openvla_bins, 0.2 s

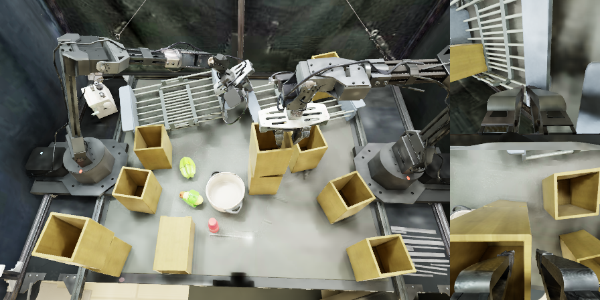R 152 -18 684, 4 49 87, 99 -11 2, 25. L 88 -211 957, 64 24 73, -74 44 51, 1. Camera 831, -3 -49 -87

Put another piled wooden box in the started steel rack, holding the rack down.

128 128 128 128 128 128 0 128 128 128 128 128 128 13
